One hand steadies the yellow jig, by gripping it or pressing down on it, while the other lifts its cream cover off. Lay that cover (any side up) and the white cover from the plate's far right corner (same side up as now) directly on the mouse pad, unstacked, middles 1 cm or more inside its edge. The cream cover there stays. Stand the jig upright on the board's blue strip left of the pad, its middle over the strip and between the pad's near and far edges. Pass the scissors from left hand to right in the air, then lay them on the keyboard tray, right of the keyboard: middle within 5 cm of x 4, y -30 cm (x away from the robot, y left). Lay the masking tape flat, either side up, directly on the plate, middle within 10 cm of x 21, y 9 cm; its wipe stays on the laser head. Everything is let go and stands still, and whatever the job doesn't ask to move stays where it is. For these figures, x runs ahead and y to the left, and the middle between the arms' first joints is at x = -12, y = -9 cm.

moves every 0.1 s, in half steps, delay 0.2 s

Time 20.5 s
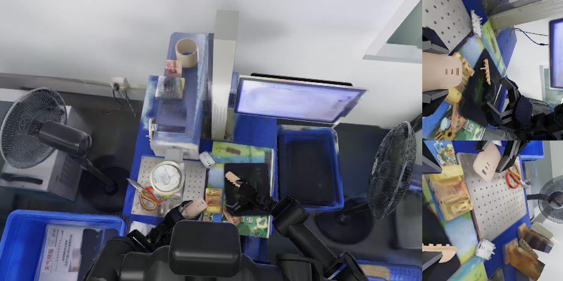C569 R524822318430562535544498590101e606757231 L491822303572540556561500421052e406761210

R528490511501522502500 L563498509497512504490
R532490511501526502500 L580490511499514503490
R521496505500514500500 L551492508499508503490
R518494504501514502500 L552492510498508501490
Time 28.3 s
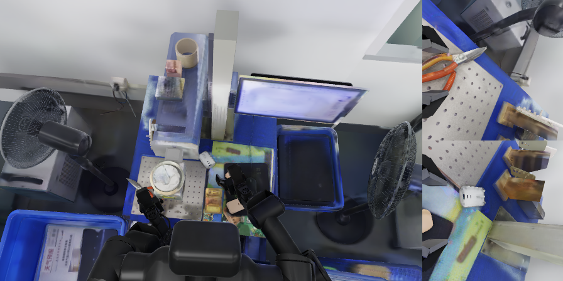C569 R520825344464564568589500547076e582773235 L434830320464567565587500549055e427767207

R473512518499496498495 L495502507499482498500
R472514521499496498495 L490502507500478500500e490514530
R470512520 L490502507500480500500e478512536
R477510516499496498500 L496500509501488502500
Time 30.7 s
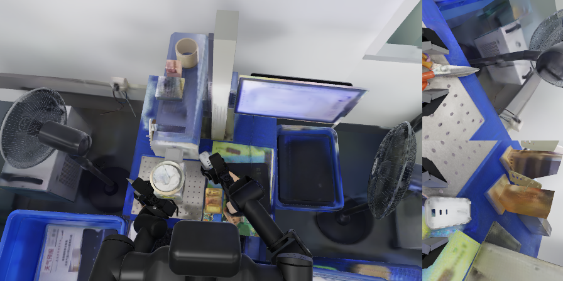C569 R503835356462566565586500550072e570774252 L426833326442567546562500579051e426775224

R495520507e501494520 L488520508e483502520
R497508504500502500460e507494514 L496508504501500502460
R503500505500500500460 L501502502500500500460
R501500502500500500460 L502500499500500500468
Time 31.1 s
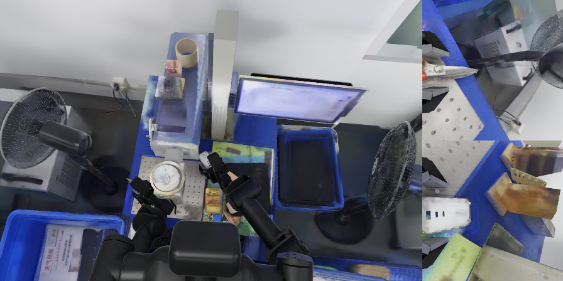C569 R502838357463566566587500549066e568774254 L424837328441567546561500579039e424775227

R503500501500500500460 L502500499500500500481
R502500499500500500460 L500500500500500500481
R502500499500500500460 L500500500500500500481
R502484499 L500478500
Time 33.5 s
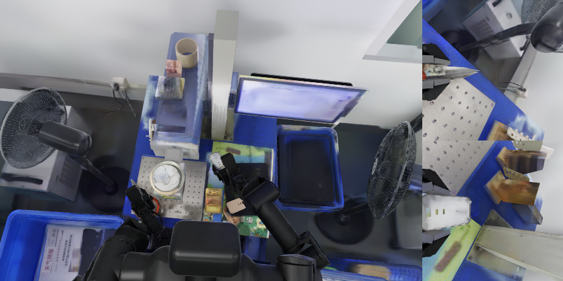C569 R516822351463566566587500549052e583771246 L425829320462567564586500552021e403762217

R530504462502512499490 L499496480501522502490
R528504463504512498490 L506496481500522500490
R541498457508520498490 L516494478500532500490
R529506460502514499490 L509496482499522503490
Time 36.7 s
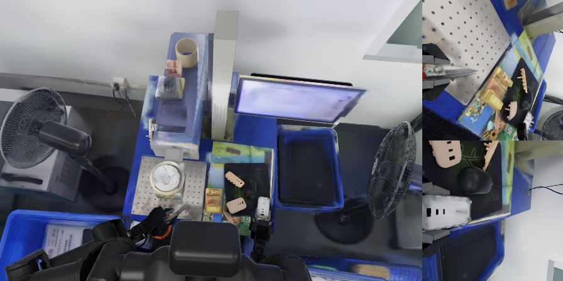C569 R562835301522548585597490480052e581758192 L467825297561567543558500419021e375737235

L514502493500532500490
L507500501503522501490
L506500499500518500490
L510500493500526500490
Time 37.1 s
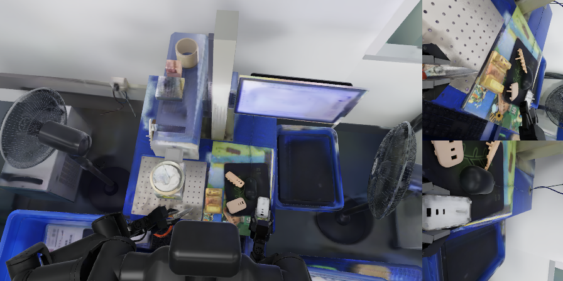C569 R562836301522547585597490480052e581759192 L470825296568567531542500409021e374738239

L510500497501524502490
L511502499500524500490
L512500496500526500490
L509500500502516499490
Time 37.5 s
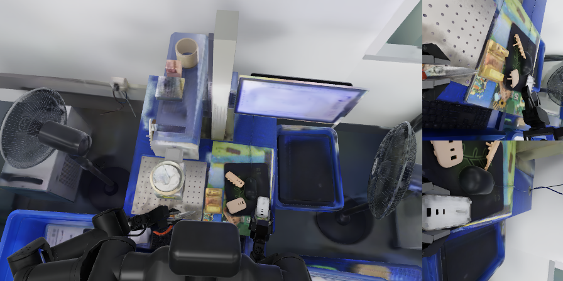C569 R562836301522547585597490480052e580759192 L472825294572567519526500403021e375739242

L505500502
hold
hold
hold
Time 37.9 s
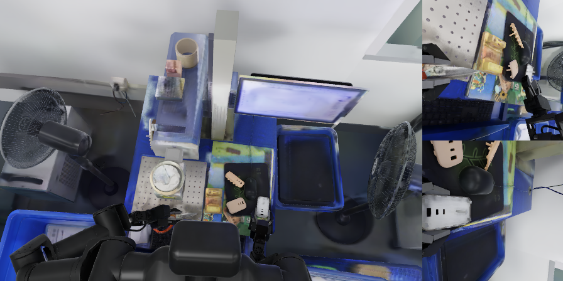C569 R562836301522547585597490480052e580759192 L473825294573567513517500401021e375740244

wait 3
R499500498500500500520
R499498498500500500520
R499498498500500500518
R502496499500500500505
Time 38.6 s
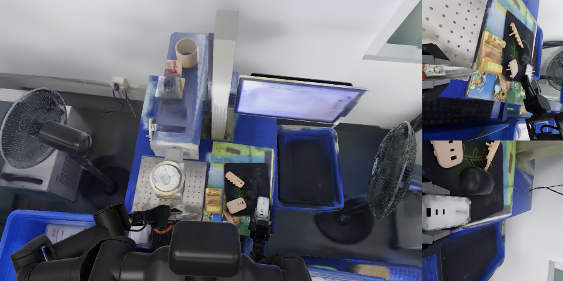C569 R562836301522547585598490480059e581759192 L473825294573567512516500401021e375740244

R500466496
R500438491
R500442491
R482454491500484500500
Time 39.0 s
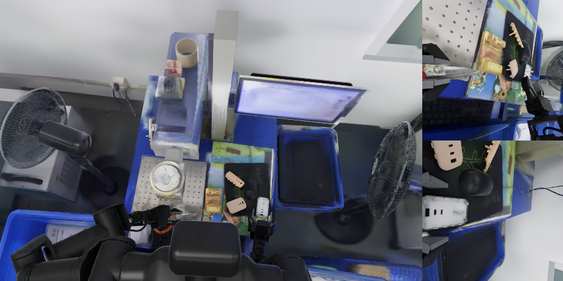C569 R561834301522548585598490481071e581758191 L473825294573567512516500401021e375740244

R464456491497470499500
R455466496496464497500
R453480499496462497500
R451488500495460498500
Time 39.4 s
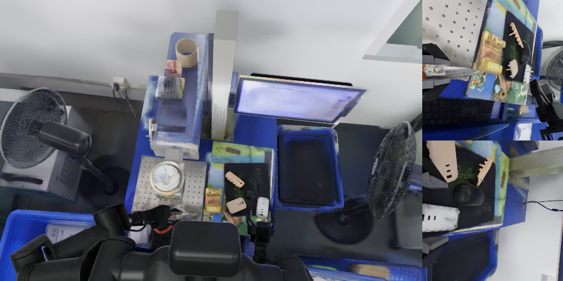C569 R556823299510549587599489495071e590751189 L473825294573567512516500401021e375740244

R452486502495462498500
R450484503497462499494
R450484503497462499494
R453486504496462497495
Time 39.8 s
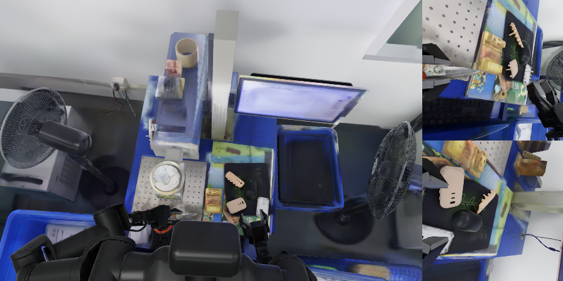C569 R546821298486553584597489523070e600747194 L473825294573567512516500401021e375740244

R451484505497460499500
R450484503497460499500
R453484504498462496500e519502533
R451484505499462498500e513508534
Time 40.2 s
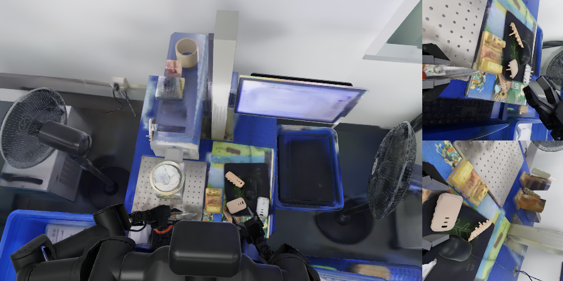C569 R535819297463556574586490550065e606745202 L473825294573567512516500401021e375740244

R449486506497462499500
R449490506496462497494
R448490508499462498494
R446492509499462498495
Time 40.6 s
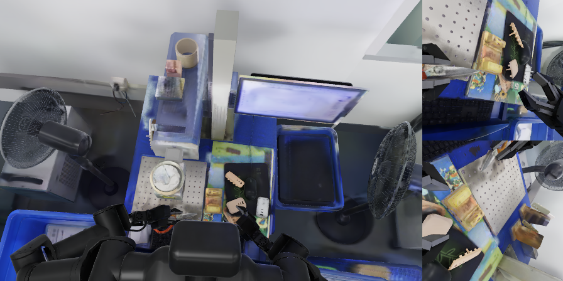C569 R524818296445560558568491573064e609747209 L473825294573567512516500401021e375740244

R448496508497462499500
R444496508497462499500
R445500510499462498500
R442498509499462498500
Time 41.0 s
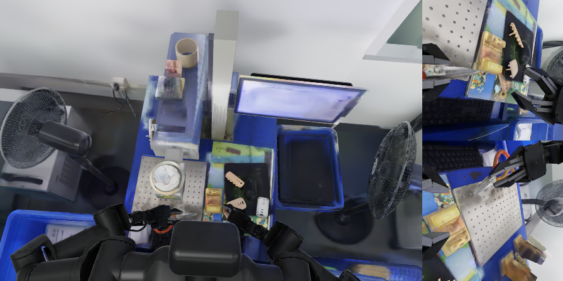C569 R513818296431562538544494590058e608752219 L473825294573567512516500401021e375740244

R445500510497464499500
R442500509497462499494
R445502510499462498494
R445500510497462499494
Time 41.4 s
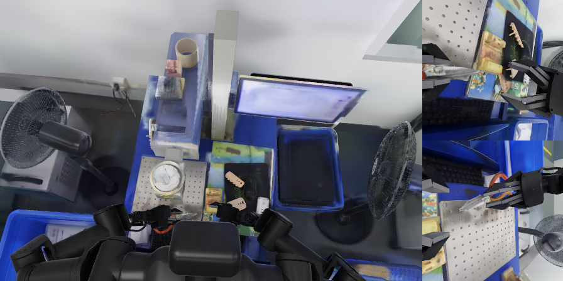C569 R501818295424563515517497599057e604759231 L473825294573567512516500401021e375740244

R444500508497462499500
R446510509499472498500
R449520506499480498500
R456532498500490500493
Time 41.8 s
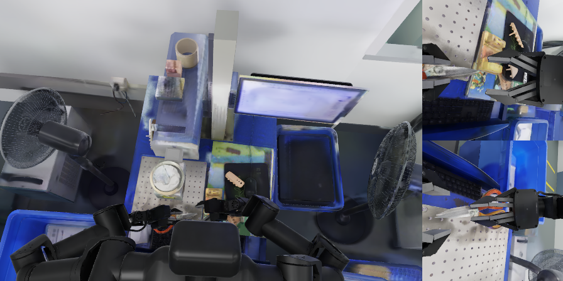C569 R490820295424564492490500599051e596764244 L473825294573567512516500401021e375740244

R462538499503496501493
R479526497500500500460
R494506501500500500460
R500498504500500500467
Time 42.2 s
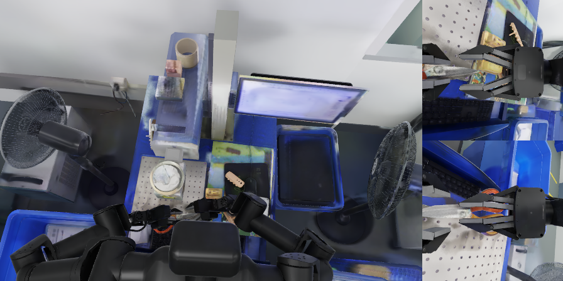C569 R482826295424564487483500599039e588768250 L473825294573567512516500401021e375740244

R500498504500500500480
R500498504502500499480
R500498504502500499480
R500498504 L500500500500500500531
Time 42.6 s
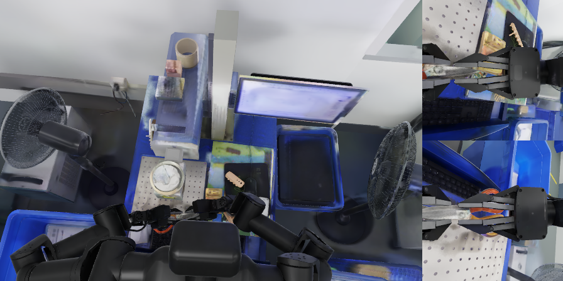C569 R481826294425564486483501598021e588768250 L473825294573567513516500401021e375740244

L500500500500500500531
L500500500500500500525
L500500500500500500508
hold
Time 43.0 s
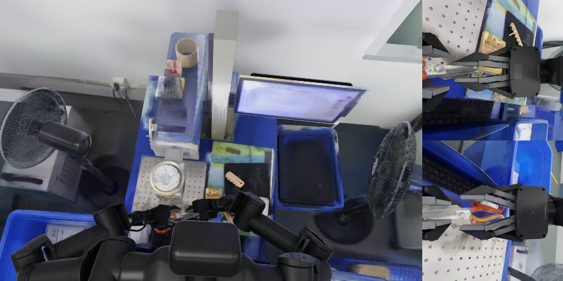C569 R481826295425565487483500598021e588768250 L473825294573567512516500401046e375740244

hold
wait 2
L493482499
L486468498
L482466500
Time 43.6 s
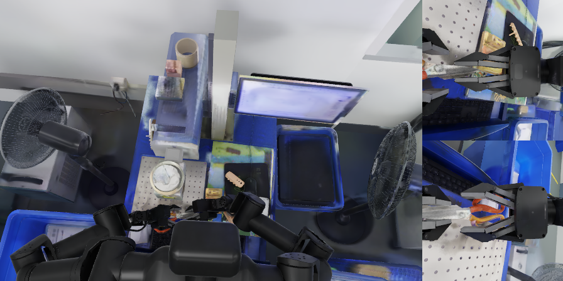C569 R481826295425565487483500598021e588768250 L473824294574567512516500401050e375739244

L488482499
L491486500501500502520
L491482500500498500520
L491482500500500500514
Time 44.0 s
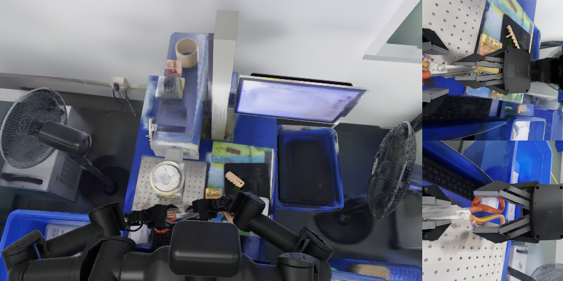C569 R481826295425565487483500598021e588768250 L471819293574567512516500401053e372733246

L493486499
L494488501
L492488502
L492486502
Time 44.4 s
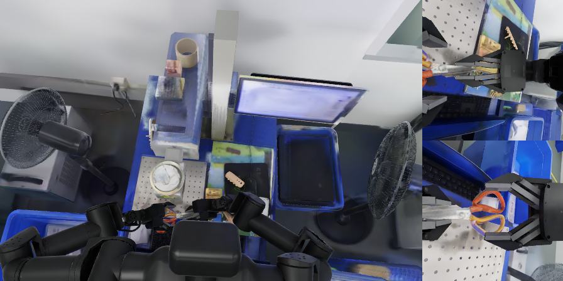C569 R481826295425565487483500598021e588768250 L469816293574567512517500401070e371729248

L494488501
L498494501
hold
hold
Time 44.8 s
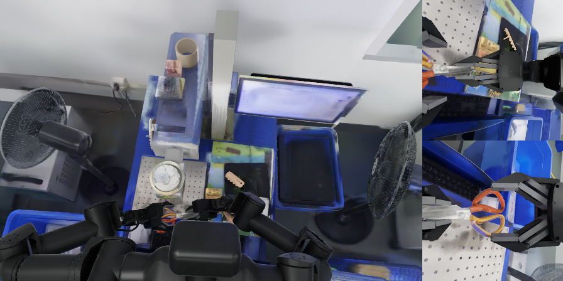C569 R481826295425565487483500598021e588768250 L468814293574567512517500401070e369725250

hold
R527498486500504500490 L485490505501500502537
R554494475500508500490 L471482508500500504537
R554498470498506501490 L470486506501502506526
R552496469498506501490 L469484505500502504509
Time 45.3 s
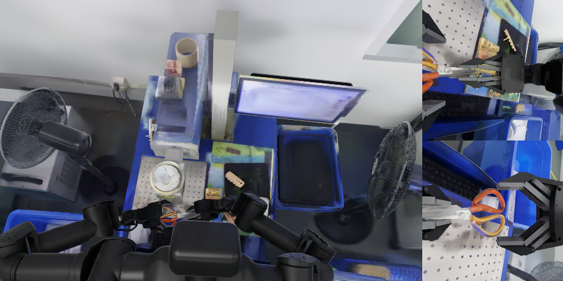C569 R484825294424564489485499599021e590767248 L467812294573567513517500401089e369722252

R560496468498508501490 L462480506498502505500
R570496465499508498490 L457480508499504507500
R547498474 L469488505501502506500
R545498473498506501490 L469488505501500506500
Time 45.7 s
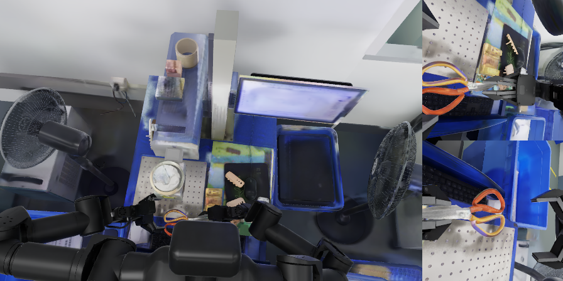C569 R496824289424564493490499600021e601761240 L460808295571569512516500401107e368709261

R555496468498508501490 L462482506498502505500
R570500460497508499490 L457478508499504507500
R545498473 L468488507
R545506470499504498490 L468486507500500504500
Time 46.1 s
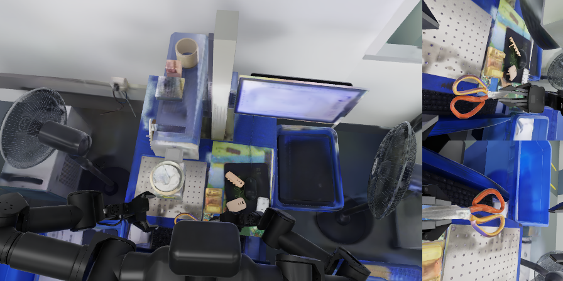C569 R507823284423564497495499600021e609754234 L454804296569571510515500401107e370697268

R553506464500508500490 L462480508498500505500
R566512453496508497490 L454476512500502509500
R545510466496504497490 L470484506
R541514466497504499490 L472482507500500504500
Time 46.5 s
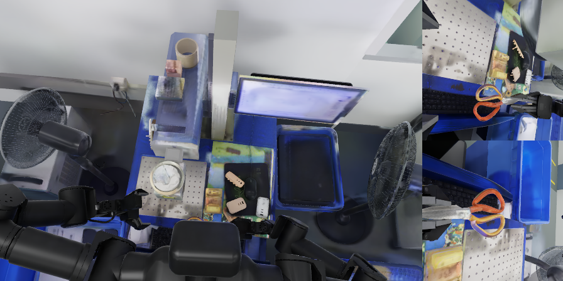C569 R517823278423564501500499600021e616745229 L447800298567574510514500401107e373687271

R549518460498508501490 L468474507499500507500
R562528450496508497490 L461470511500502509500
R542518463 L476478505
R540520464497506499490 L479476506501502506500
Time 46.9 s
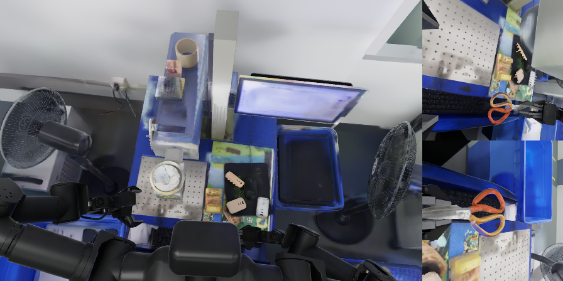C569 R526826272423564504505499600021e620737226 L441795300564576509513501401107e376678272

R546524459500508500490 L475466508499502507500
R558536446496508497490 L474460511500502509500
R537526459 L483474506499502507500
R538528460497506499490 L487470505499502507500
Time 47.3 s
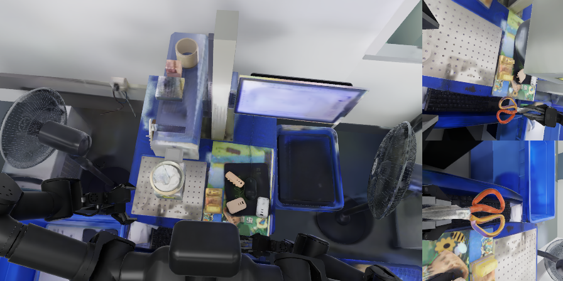C569 R535829265423564508510498600021e622732224 L437789301561579508511501401107e380669272

R545532460500508500490 L486462507499502507500
R556542447496510497490 L485454510500502509500
R536528461496506497490 L489470505501502506500
R524542472497512499490 L494468505501502506500e520468481
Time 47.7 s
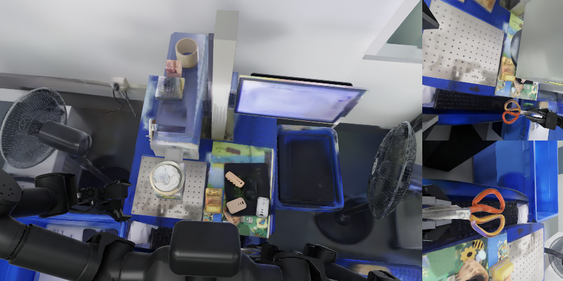C569 R543835258424564513515498599021e622731222 L434782302557582506510501400107e386661271

R520558483498520501490 L494460505499502507500
R526574476496524500490 L494450510500502509500
R516546483497516499490 L496468504501502506500
R511546490497520499490 L501460506500502509500
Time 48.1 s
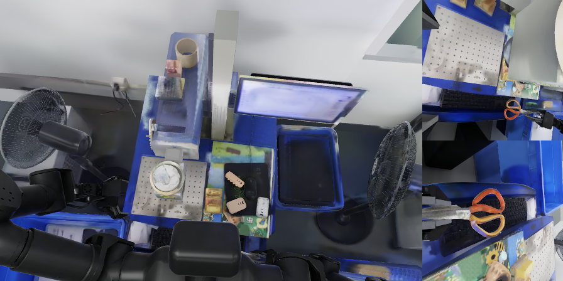C569 R548844254426564520526499597021e620735219 L432775304553585505508501400107e391653268

R510560502499532498490 L504440507499504512500
R507548496497524499490 L501454511502504508500
R505520502497524499490 L503454510502504508500
R509506513499532498490 L504438507499504512500
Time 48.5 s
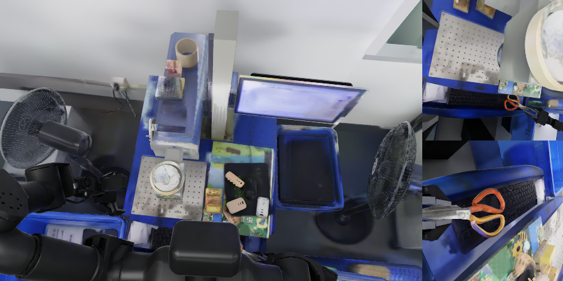C569 R550855254431564533542499591021e614743214 L432766305548588504507501400107e400644264

R502502504498522501490 L503452510501504511500e534470460
R502500504498522501490 L503454510501502511500e527478455
R507500514497532499490 L506438508501502511500
R500500504498522501490 L503452510502504508500
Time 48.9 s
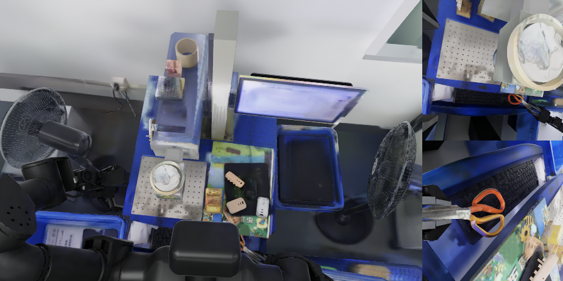C569 R552856256438565545558499581021e611745211 L433756306541591502505500400107e409637257

R498500505498522501490e486502476 L511456512503504510500
R507502514497534499490 L522446516500504513500e527488455
R503500505498522501490 L517462512501504511500e497498459
R508500507493520504490 L539486516503506505500
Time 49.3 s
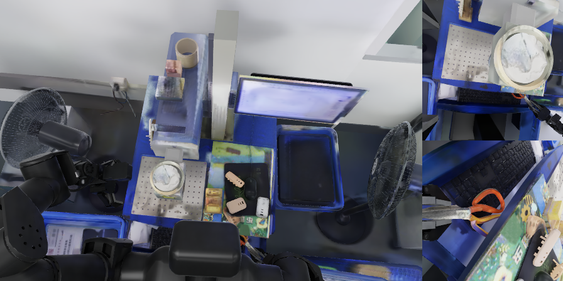C569 R553856260449565556573500568021e610745208 L434746308535594501503500400107e416633251

R521502519488530504490 L556502519499504507500
R513500512493520504490 L541504511499504507500e496502515
R508500507493514504490 L532512506500504504500e473510514
R513502509491514505490 L539514510501502502500
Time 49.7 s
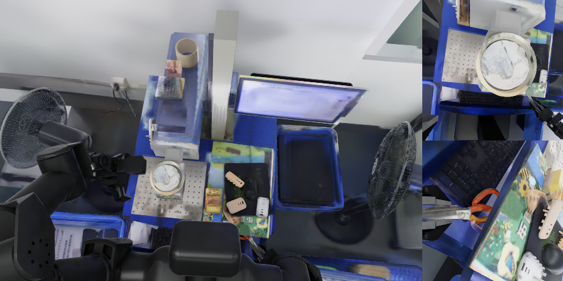C569 R555857263458567561585504553021e609745205 L442743311529596501502500400107e419632249

R512500510493512504490 L538516508
R512500505493510504490 L528514506e489506526
R507500501496506502490 L515508504e473512514
R504504500 L517506503500502500500
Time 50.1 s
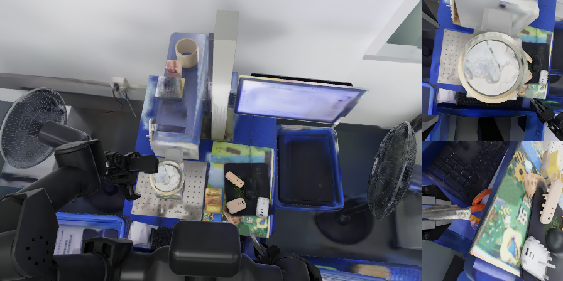C569 R558857266462569561589509544021e609745205 L448746313527596501501500400107e418633253

R504510498496500500490 L516506505
R504510498 L513506504
R503508501 L512506505e487508513
R503510501498500501490 L512506505501502502500e484508513
